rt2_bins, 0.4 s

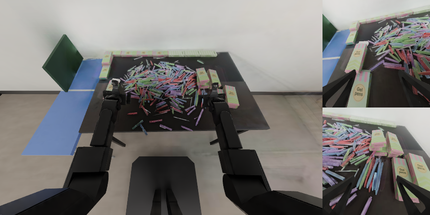R 600 -271 103, 82 -10 -56, -2 -99 14, 99. L 611 280 113, 84 10 -53, 1 -99 -16, 99. Base. Camera 217 25 626, 50 0 -87, 0 -100 0

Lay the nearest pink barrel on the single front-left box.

0 128 128 128 128 128 128 2 127 124 125 129 133 122 3 129 128 128
